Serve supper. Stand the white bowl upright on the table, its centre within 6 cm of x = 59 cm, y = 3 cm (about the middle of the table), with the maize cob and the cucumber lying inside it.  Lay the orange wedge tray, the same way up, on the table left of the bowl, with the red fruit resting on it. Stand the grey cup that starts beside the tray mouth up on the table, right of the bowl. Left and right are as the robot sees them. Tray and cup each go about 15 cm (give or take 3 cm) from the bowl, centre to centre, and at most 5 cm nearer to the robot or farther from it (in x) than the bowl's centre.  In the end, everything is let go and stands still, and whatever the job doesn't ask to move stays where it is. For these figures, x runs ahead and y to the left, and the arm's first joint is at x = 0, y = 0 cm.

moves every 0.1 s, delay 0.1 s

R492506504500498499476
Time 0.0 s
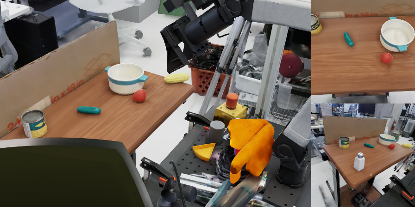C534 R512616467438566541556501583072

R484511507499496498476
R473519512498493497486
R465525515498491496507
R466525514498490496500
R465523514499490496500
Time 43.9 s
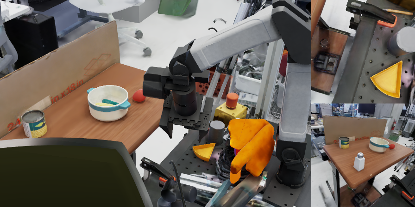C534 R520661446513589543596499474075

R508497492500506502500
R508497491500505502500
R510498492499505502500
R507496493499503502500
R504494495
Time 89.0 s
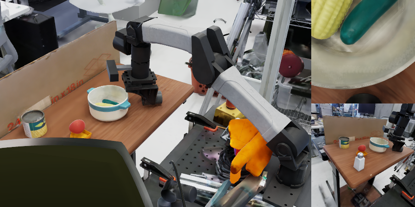C534 R496669504493600500477499597041

R500460499497499515490
R500446498496499522490
R499442501496499528490
R495444504497498531490
R488458507496497533490
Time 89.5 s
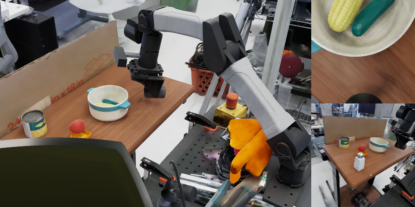C534 R498659503477597493479502598041

R483473508495496532490
R479485510494495531490
R478488512495495531490
R476486515496496532490
R475485516496496533490
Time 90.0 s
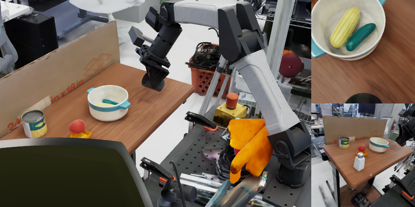C534 R495656508443581484478503597041

R475483518496496533490
R475485519496496533490
R475491518495496532490
R477500516492496531490
R479505514490496530490
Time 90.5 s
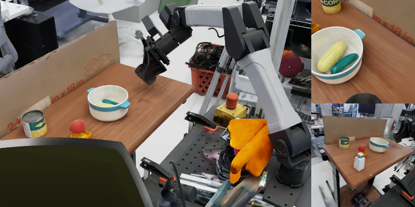C534 R488652516419556481476498597041

R480503514490496530490
R483499513491497528490
R484495512493497527490
R487493509495497524490
R490493507496496521490
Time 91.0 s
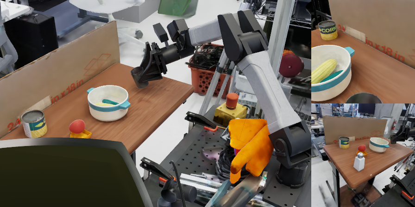C534 R483657521406525476476502597041

R493495505497496517490
R496497504498497515490
R499500501498498513490
R501502500498498511490
R501500499499498508490
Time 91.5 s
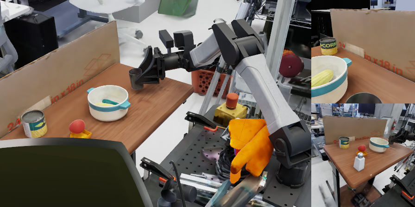C534 R480659523404505474474501596041

R502499499499498506490
R502499499500499505490
R502502499499499504490
R503503500499500503490
R503505500
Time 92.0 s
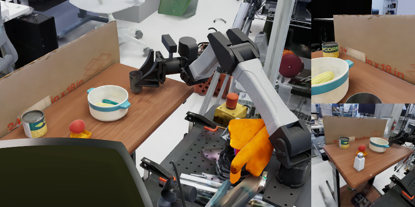C534 R480661522404498472472500596041

R502504502499500503490
R502502502
R502502502
R502499502
R501498503
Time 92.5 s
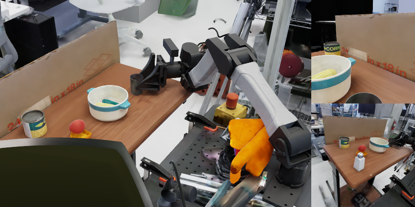C534 R481663521404495472472500596041

R501499503
R501499504
R501500503
R501500502
hold
